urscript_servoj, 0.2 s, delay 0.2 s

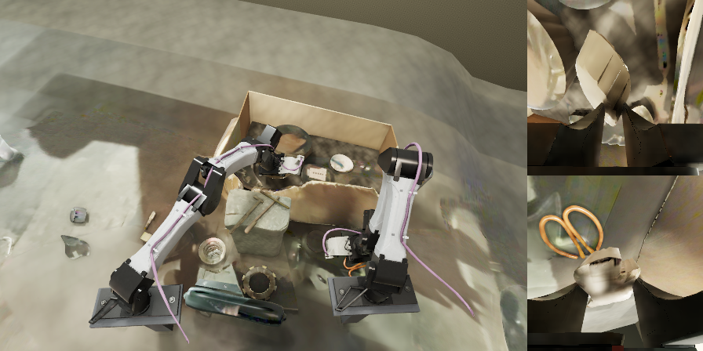R joints -13 142 14 55 -6 -107, 196 -375 81, 30 3 -95, 95 7 30, 56. L joints -37 171 144 -38 14 68, 491 -71 143, 19 -45 -87, -92 23 -32, 22. Camera -197 -6 1133, 56 -3 -83, -5 -100 0
servoj([-0.2316, 2.4742, 0.2433, 0.9557, -0.0971, -1.8618]) # right
rq_move(91) # right
servoj([-0.6463, 2.9770, 2.5210, -0.6691, 0.2445, 1.1829]) # left
rq_move(189) # left

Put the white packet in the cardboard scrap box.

servoj([-0.2316, 2.4742, 0.2427, 0.9544, -0.0971, -1.8637]) # right
rq_move(212) # right
servoj([-0.6543, 3.0324, 2.5396, -0.6656, 0.2816, 1.2029]) # left
rq_move(255) # left
